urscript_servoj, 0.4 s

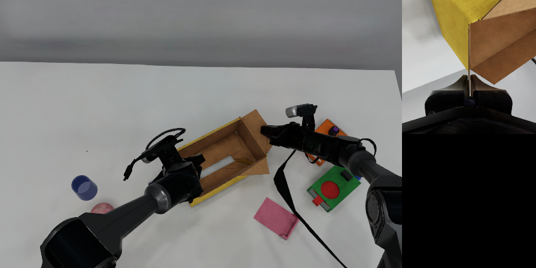R joints -4 126 -68 95 45 -93, 468 -134 142, 47 72 -52, -44 70 56, 3. L joints -44 111 -69 38 47 -100, 352 110 151, 44 18 -88, -52 85 -8, 3. Camera 37 43 1065, 41 0 -91, 2 -100 1
servoj([-0.0697, 2.2009, -1.1816, 1.6557, 0.7898, -1.6154]) # right
rq_move(248) # right
servoj([-0.7632, 1.9434, -1.2017, 0.6586, 0.8169, -1.7461]) # left
rq_move(248) # left

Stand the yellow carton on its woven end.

servoj([-0.0727, 2.2028, -1.1694, 1.6737, 0.8007, -1.6357]) # right
rq_move(255) # right
servoj([-0.7569, 1.9319, -1.1796, 0.6547, 0.7879, -1.7465]) # left
rq_move(203) # left
